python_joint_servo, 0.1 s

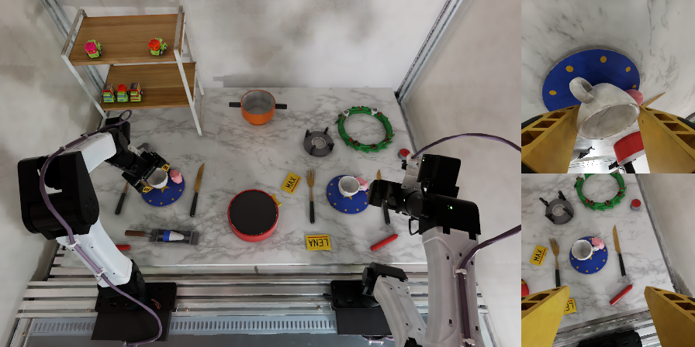R joints -13 46 50 -61 -1 -1, 203 -354 197, 54 -12 -84, -23 -97 -1, 89. L joints 10 106 66 -45 18 -38, 344 304 46, 14 -31 -94, 71 -63 31, 63. Camera -109 -6 850, 50 -1 -86, -1 -100 1
right.servo_j([-0.222, 0.794, 0.872, -1.059, -0.013, -0.014])
right.gripper.move(0.089)
left.servo_j([0.182, 1.842, 1.157, -0.794, 0.320, -0.667])
left.gripper.move(0.063)

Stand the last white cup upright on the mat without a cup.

right.servo_j([-0.026, 0.913, 0.905, -1.053, 0.072, 0.038])
right.gripper.move(0.090)
left.servo_j([0.184, 1.837, 1.165, -0.815, 0.322, -0.665])
left.gripper.move(0.089)
